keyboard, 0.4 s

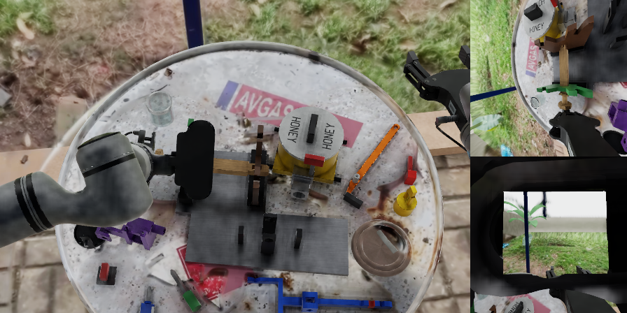R 273 592 501, -12 25 96, 99 -2 13, 66. L -139 789 463, -5 84 55, -14 54 -83, 0. Camera 846, 0 86 51, 100 0 0

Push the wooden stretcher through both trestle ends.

L> d10 s1
